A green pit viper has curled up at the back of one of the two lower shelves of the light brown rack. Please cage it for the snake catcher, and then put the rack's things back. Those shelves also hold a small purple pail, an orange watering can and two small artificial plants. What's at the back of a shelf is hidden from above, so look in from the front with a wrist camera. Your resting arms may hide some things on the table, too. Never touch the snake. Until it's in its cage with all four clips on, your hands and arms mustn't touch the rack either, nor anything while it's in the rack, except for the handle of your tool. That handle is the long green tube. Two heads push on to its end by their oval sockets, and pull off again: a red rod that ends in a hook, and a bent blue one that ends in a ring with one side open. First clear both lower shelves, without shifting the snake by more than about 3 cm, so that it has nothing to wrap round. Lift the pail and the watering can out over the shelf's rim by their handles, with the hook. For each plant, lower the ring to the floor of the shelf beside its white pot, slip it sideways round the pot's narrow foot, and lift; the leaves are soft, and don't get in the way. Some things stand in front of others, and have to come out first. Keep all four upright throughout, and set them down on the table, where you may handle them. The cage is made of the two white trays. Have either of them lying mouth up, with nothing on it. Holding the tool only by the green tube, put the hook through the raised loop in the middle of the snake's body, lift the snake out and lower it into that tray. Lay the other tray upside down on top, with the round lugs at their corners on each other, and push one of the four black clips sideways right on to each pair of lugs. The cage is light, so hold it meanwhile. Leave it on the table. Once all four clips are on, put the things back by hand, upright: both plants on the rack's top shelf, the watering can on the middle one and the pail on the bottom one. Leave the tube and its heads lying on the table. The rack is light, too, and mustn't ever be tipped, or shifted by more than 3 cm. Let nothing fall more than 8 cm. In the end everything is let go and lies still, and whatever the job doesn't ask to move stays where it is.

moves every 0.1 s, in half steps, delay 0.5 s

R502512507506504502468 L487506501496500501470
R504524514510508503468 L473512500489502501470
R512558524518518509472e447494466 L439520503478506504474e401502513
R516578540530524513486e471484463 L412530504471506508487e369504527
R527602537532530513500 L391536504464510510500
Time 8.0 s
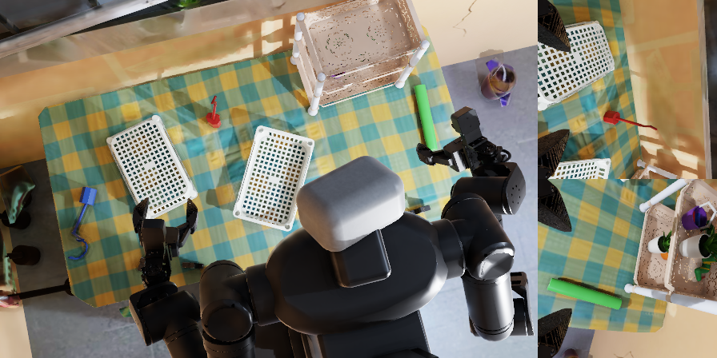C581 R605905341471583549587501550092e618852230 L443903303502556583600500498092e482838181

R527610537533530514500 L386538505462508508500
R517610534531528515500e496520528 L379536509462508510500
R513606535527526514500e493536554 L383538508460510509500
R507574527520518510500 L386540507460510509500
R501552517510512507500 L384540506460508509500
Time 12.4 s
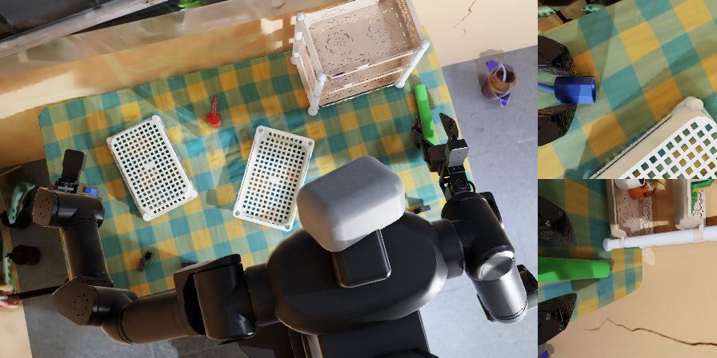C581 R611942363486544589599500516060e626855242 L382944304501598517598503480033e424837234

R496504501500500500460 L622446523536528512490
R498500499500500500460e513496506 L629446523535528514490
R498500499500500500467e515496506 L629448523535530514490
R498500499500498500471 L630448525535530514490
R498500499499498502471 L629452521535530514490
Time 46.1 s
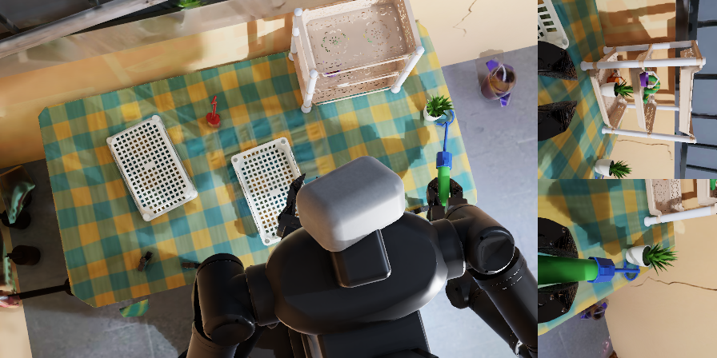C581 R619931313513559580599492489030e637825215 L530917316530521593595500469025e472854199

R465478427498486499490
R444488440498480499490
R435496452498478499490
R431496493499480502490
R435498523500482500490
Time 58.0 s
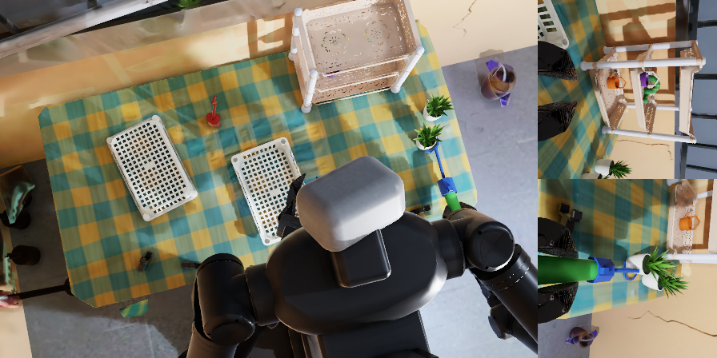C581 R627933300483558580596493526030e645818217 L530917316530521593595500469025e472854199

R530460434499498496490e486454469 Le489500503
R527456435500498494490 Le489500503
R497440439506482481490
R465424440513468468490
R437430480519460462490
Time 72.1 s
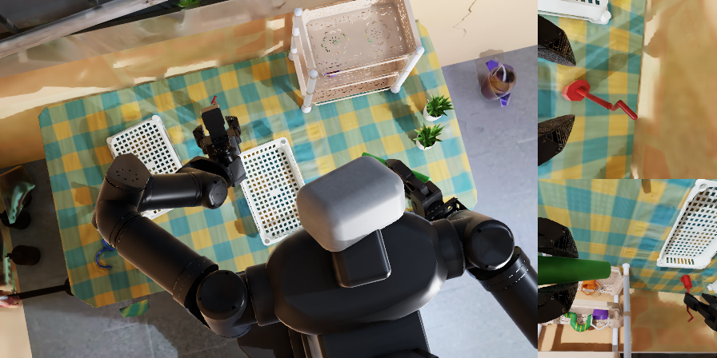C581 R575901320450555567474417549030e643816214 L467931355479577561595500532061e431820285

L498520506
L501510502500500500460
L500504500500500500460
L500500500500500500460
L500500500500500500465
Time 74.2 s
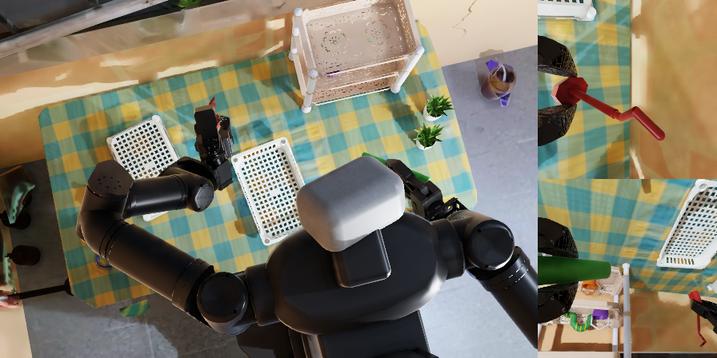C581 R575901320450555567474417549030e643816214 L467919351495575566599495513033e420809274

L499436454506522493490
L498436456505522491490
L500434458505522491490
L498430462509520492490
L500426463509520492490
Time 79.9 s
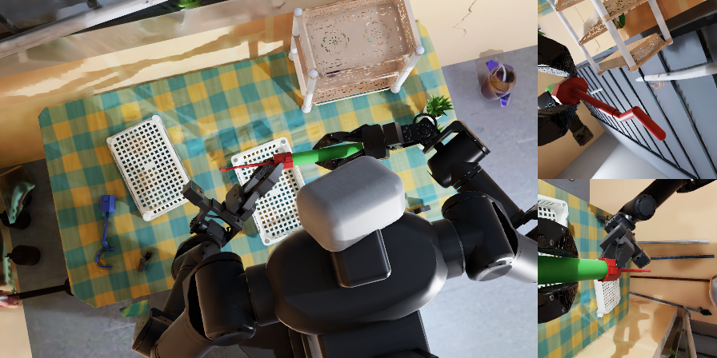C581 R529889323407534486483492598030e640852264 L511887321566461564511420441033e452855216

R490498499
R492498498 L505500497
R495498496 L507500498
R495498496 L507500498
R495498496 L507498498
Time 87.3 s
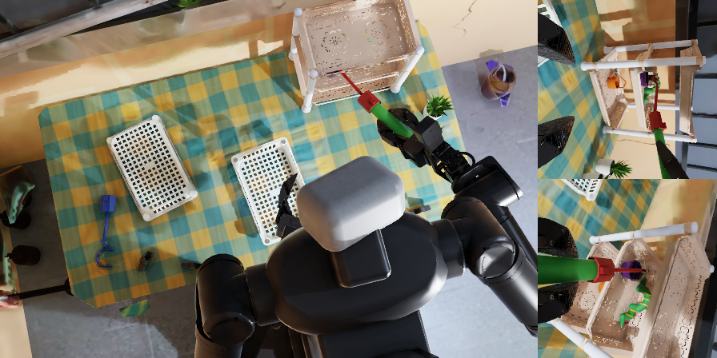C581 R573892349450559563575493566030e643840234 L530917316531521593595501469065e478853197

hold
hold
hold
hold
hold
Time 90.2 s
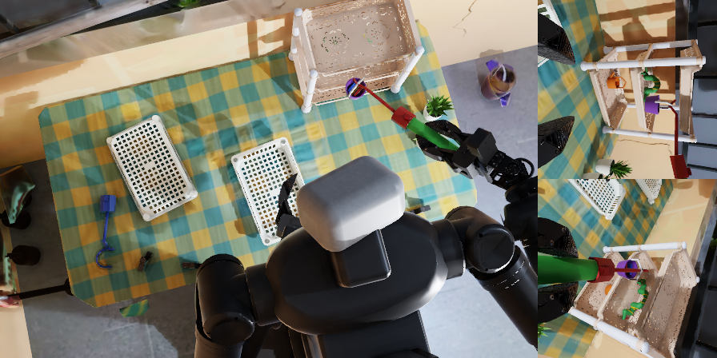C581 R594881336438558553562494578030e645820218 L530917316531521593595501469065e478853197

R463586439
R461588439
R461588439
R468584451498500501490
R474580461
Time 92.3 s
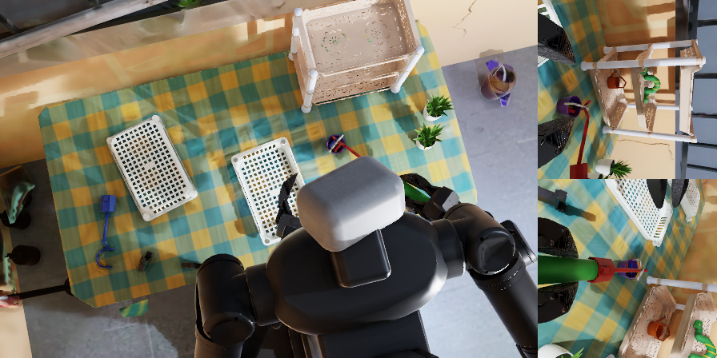C581 R585927313438559552561494579030e637830218 L530917316531521593595501469065e478853197

R520506483e514486502
R525498478e517480499
R532492470
R539486465
R542476464499508498490
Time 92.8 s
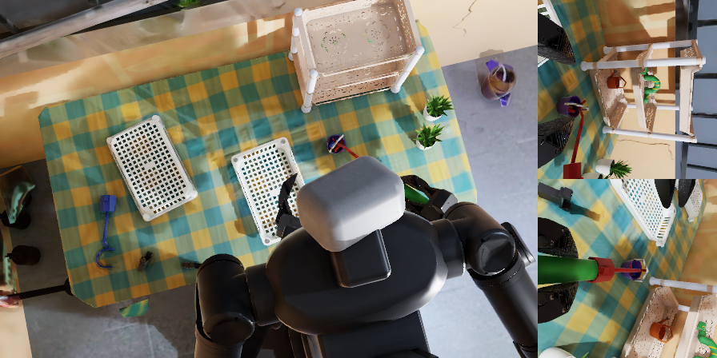C581 R586930312437558552561494579030e637831218 L530917316531521593595501469065e478853197

R536470462499516498490
R510464486498530499490
R491466508498540499490
R471480542501538502490e475494480
R465504563499532502490e491526508
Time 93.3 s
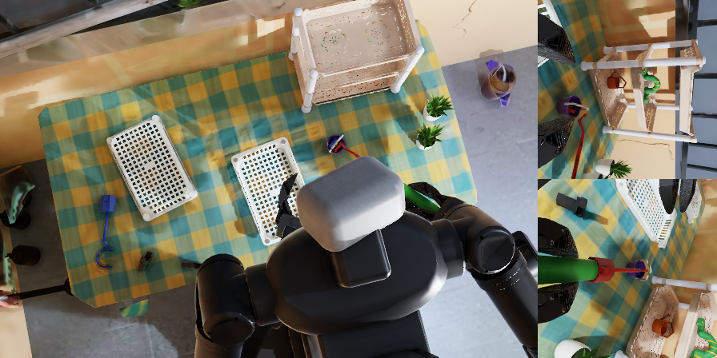C581 R594926305440558555564493577030e637825215 L530917316531521593595501469065e478853197

R460514580501524502490
R460516588503524503490
R470514566502518501490e499550533
R477504545502510501490e522530533
R486502519
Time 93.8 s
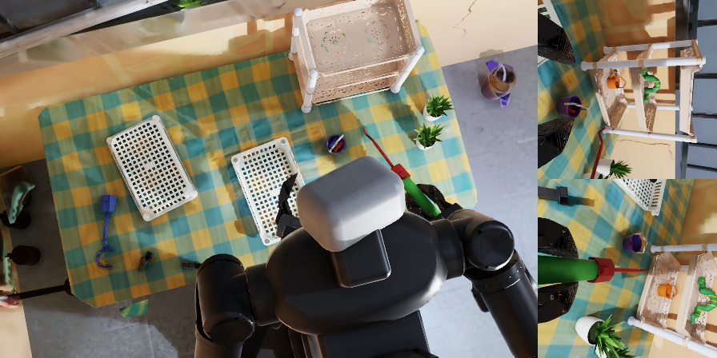C581 R593923311459560569583493555030e632822209 L530917316531521593595501469065e478853197

R490500505
hold
hold
hold
hold
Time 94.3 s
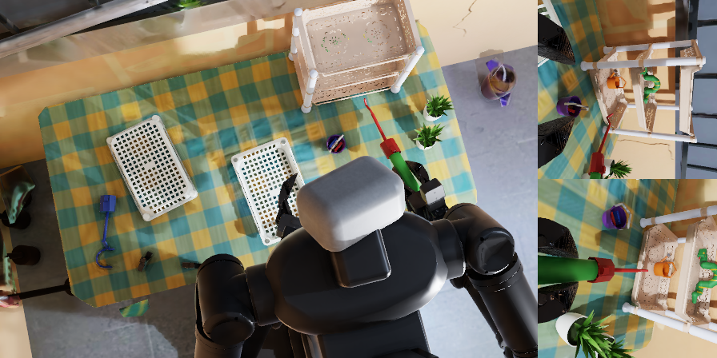C581 R587926325468559574590493544030e631831214 L530917316531521593595501469065e478853197

R494500498
R490500497500504500490
R479498500502506501490
R468496503502508501490e507508510
R470498518e518516524
R468498532
R474496547
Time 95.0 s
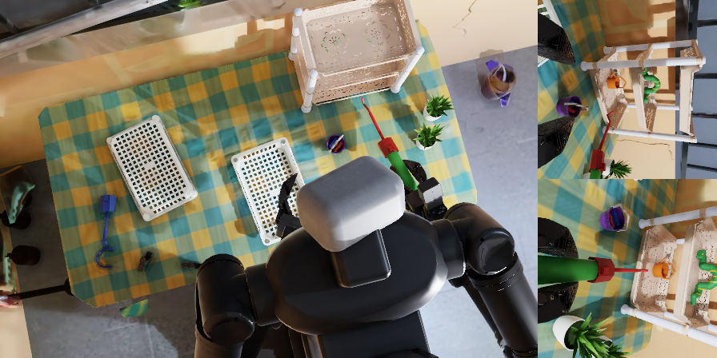C581 R586926325469559575590493543030e631832215 L530917316531521593595501469065e478853197

R477496552
R477496552e504534537
R477496552e505532539
R477498550
R479500550
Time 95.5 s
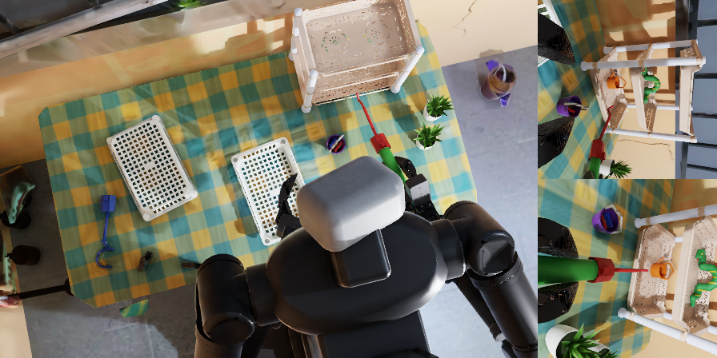C581 R580927331472559576591492540030e631838220 L530917316531521593595501469065e478853197

R480500548
R477500550
R478500548
R478500548e498526543
R483504539e500522542
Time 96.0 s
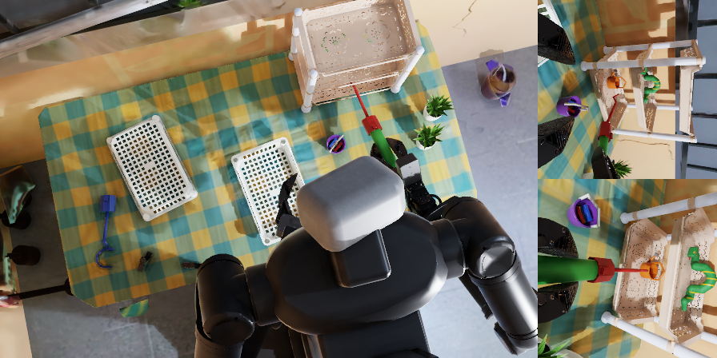C581 R575927343472559576592492540030e630845228 L530917316531521593595501469065e478853197

R486506533
R488508526
R488504528
R488496519
R490486514
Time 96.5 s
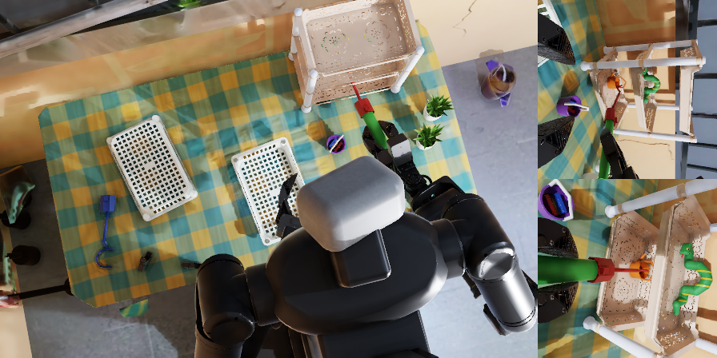C581 R571928354472558576592493539030e628852236 L530917316531521593595501469065e478853197

R494476507e512498510
R496468505e517494507
R498468501
R498470499
R502478501
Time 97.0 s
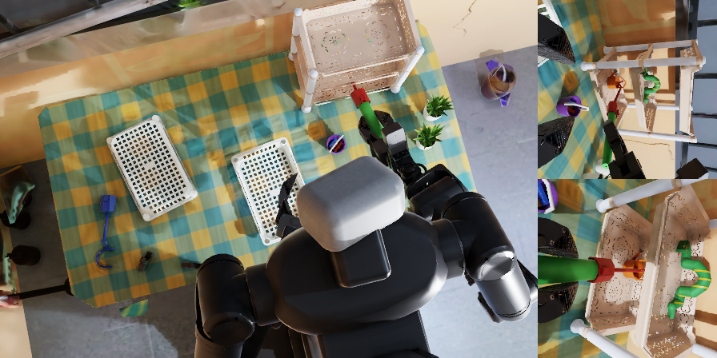C581 R569928359472559576592492540030e627855241 L530917316531521593595501469065e478853197

R501482502
R502492501
R502494501
hold
hold
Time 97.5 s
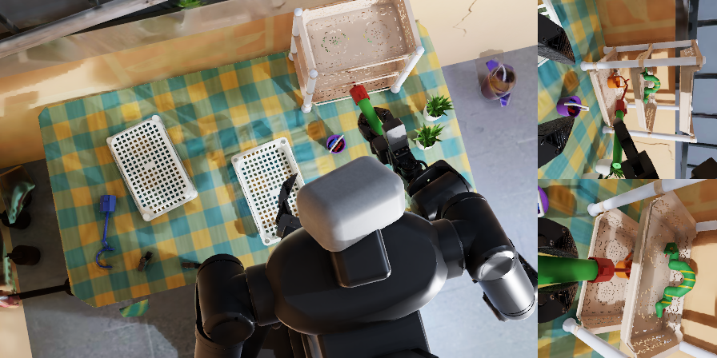C581 R568921360472558576592493540030e629854242 L530917316531521593595501469065e478853197

hold
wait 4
R501498496
R502498492
R507494483
R512488474
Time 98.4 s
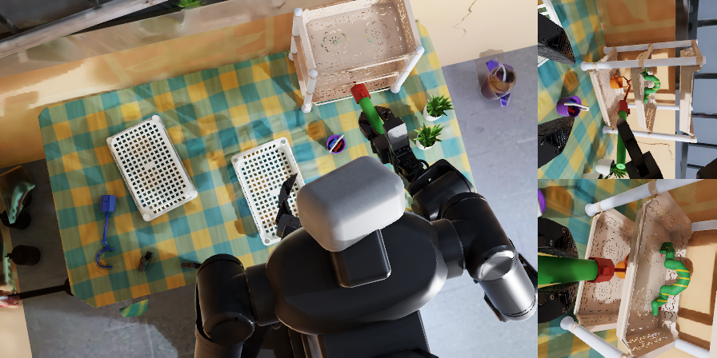C581 R568920360472558576592493539030e630853241 L530917316531521593595501469065e478853197

R513488468
R514488467
R514488467
R513486468501502498490
R513488468
R512486466
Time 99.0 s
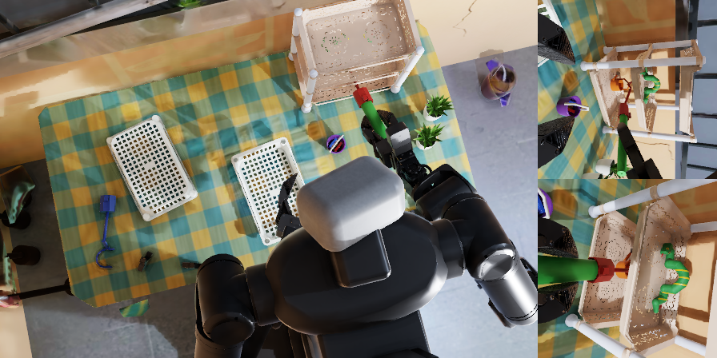C581 R570918354472558576592493539030e632849237 L530917316531521593595501469065e478853197

R515490463
R515492461
R520498454
R521502450
R521506448
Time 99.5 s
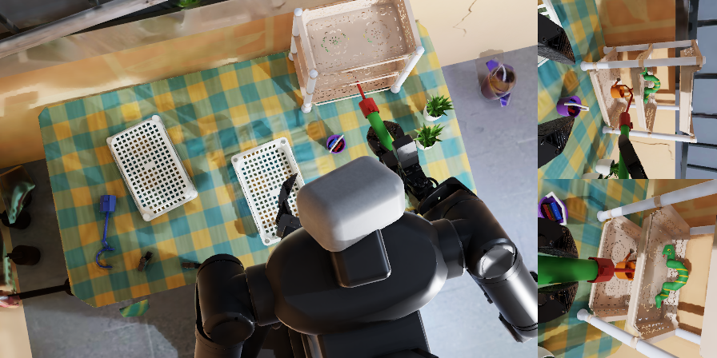C581 R574914346473558577592492539030e635843229 L530917316531521593595501469065e478853197

R521504448
R521504448e498458462
R522506446e496458463
R522506444
R523508442
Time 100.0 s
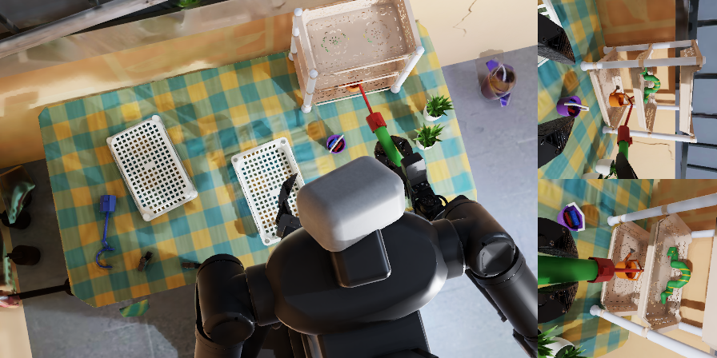C581 R578913335473558577592492539030e638833222 L530917316531521593595501469065e478853197

R524506432496506499490
R525506422496514499490
R517520428496514501490
R511534441496512501490
R505548468498506499490
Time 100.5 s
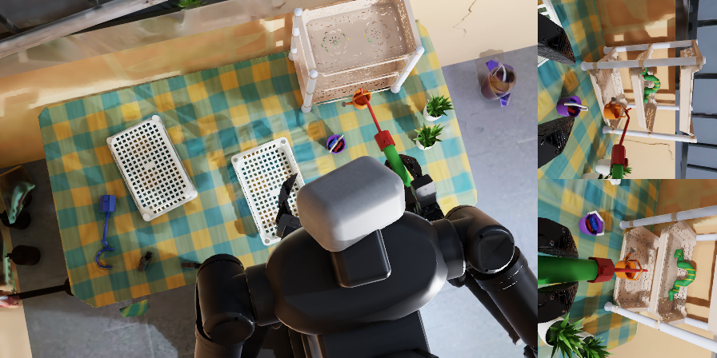C581 R582913324473557577592492539030e638824215 L530917316531521593595501469065e478853197

R500560485
R499550498
R496536499e505528518
R494522498e511518518
R494516498
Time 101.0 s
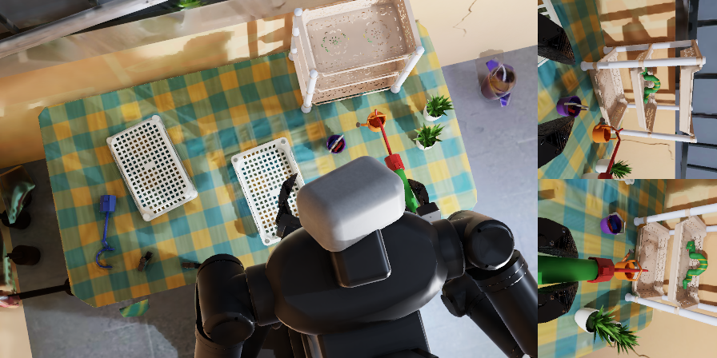C581 R587918310481559579595492529030e635818209 L530917316531521593595501469065e478853197

R496508499
R499504498
hold
hold
R499502498
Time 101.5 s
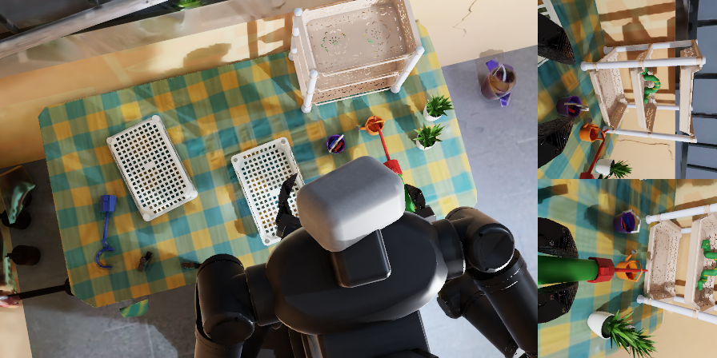C581 R587926310481559579595492530030e635824212 L530917316531521593595501469065e478853197

R499502498
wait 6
R498506499
R500508500
R499516502
R501522504
R502520494
R504512487e508502507
R507502475e514490502
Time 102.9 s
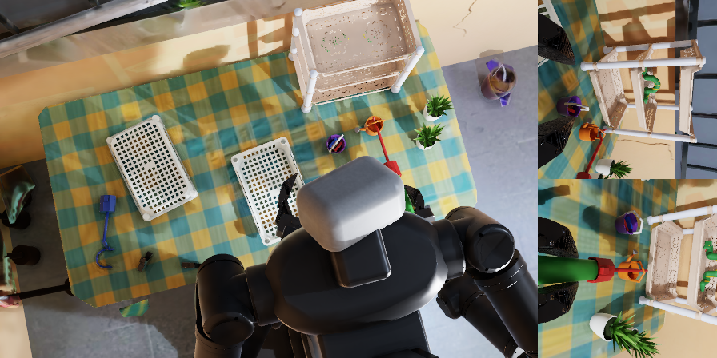C581 R587927309480559578595492530030e635825212 L530917316531521593595501469065e478853197

R509494469
R513488456
R516484446
R512466451
R509450461496500499490
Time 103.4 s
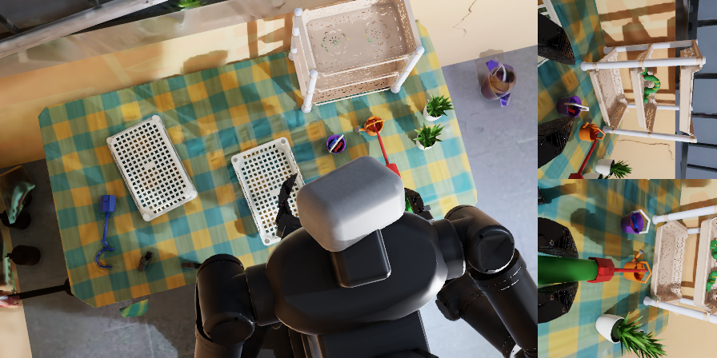C581 R588930307480558579595492530030e635824212 L530917316531521593595501469065e478853197

R496422491496498499490
R490408512495496496490
R481404543496496499490
R479414558496498499490
R474422576498498499490e506490502
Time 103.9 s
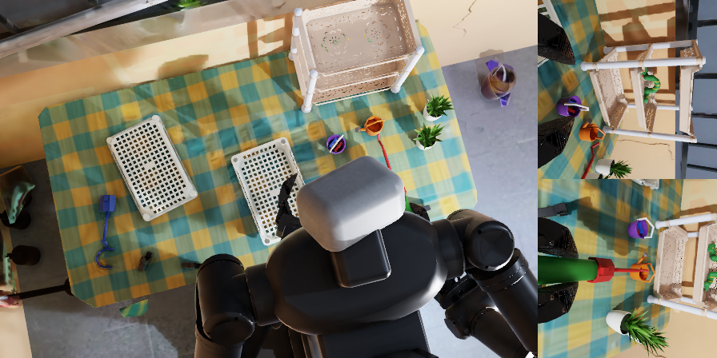C581 R590923297480559578595493530030e638816210 L530917316531521593595501469065e478853197

R473428586e499514502
R474430590502498501490
R474432590502498501490
R479446571
R486458554504500499490
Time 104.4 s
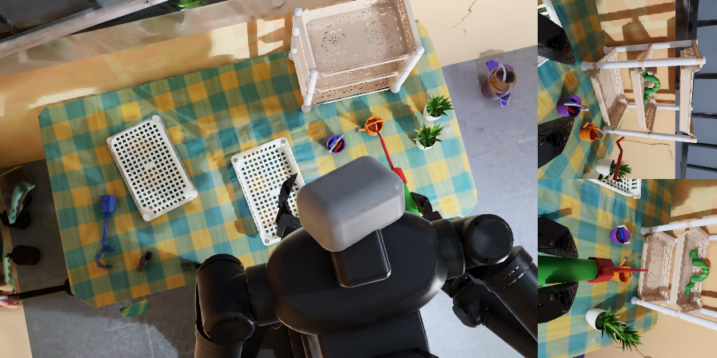C581 R585904305479565573594493534030e643805211 L530917316531521593595501469065e478853197

R497480526
R497484516
R501496504
R501496502
R501498502
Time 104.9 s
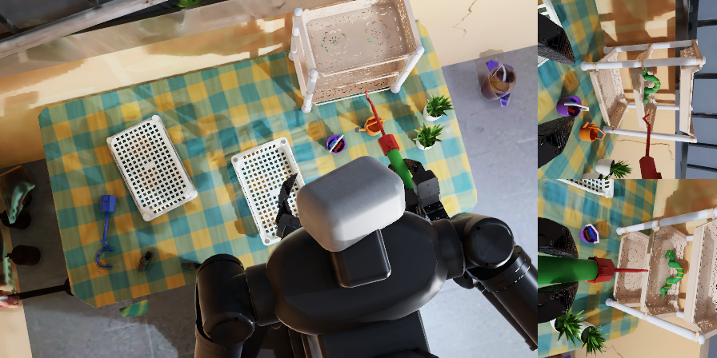C581 R580892322478566571593493535030e643813213 L530917316531521593595501469065e478853197

R501498502
R501498502
R501498502
R501498502
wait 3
R498498499
R494498498
R486498498499504502490
R480498496499506502490
R479496502499506502490
R481496509
R484494518e496534515
R488494521499502502490
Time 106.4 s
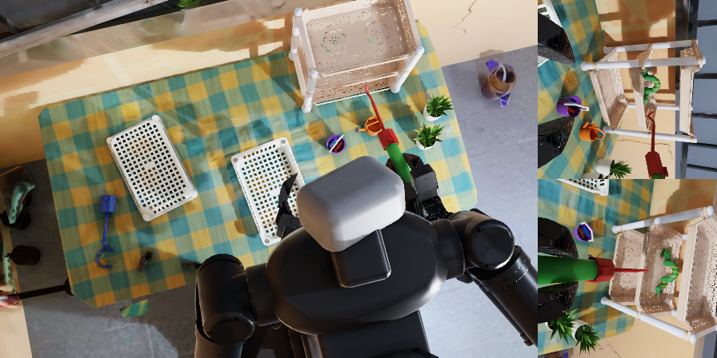C581 R578891323480566573594492533030e642818214 L530917316531521593595501469065e478853197

R489494524
R490492528
R492494529
R494494529e497534526
R494494529e498534529
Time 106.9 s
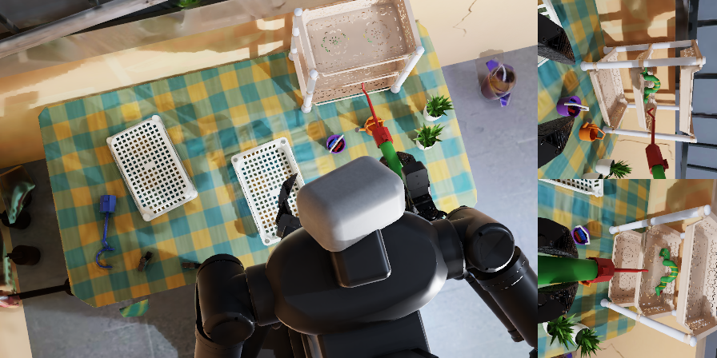C581 R575891325482567572595493531030e639825216 L530917316531521593595501469065e478853197

R494496529
R496498530
R496500530
R496504530
R496506530
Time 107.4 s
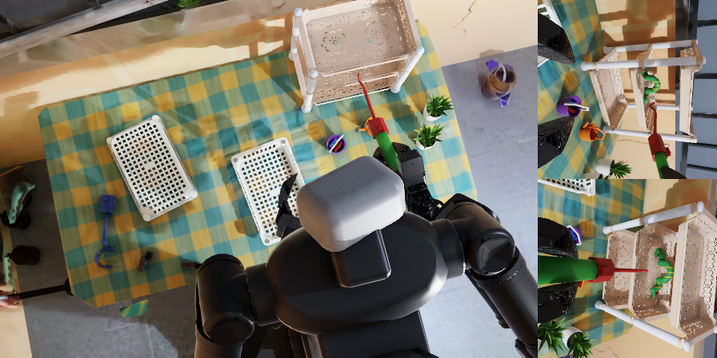C581 R573890331481567572595494530030e636834220 L530917316531521593595501469065e478853197

R496508530
R495508532498500499490e494534542
R494510529e495534544
R496506534
R496510530
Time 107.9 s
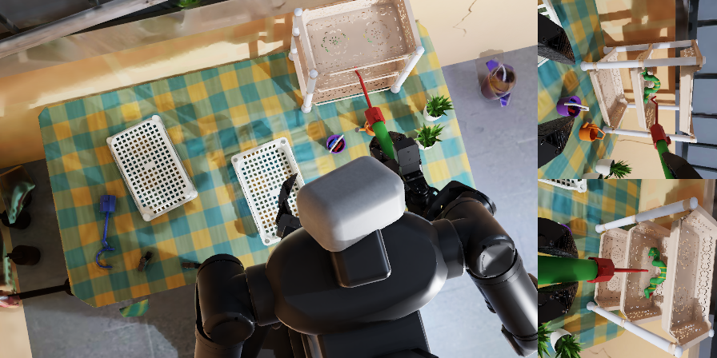C581 R571891338481567572595493531030e633843228 L530917316531521593595501469065e478853197

R492510529498502499490
R492510529
R489506530e496522543
R492508527498500499490e500518542
R494508529
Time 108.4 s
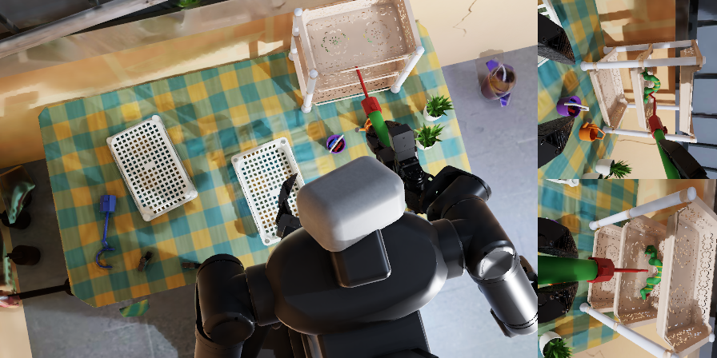C581 R569893345482568571595493530030e630850236 L530917316531521593595501469065e478853197

R495504532
R493502531
R492502529
R491500531e499512539
R494498519502500501490e513502527
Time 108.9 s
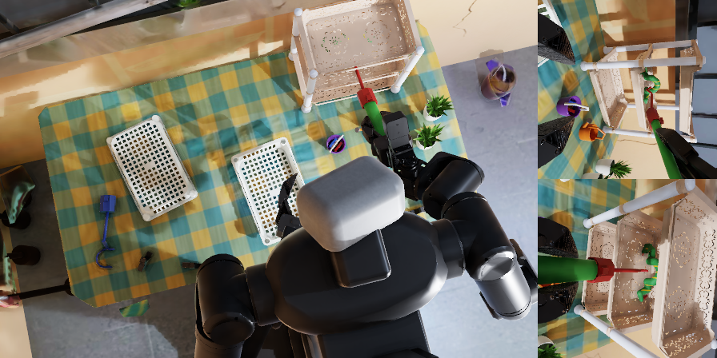C581 R567895351482569571595493530030e627855244 L530917316531521593595501469065e478853197

R501494513504498501490
R499494502506498502490
R502494499506500502490
R500494492506500502490
R500492494508500502490
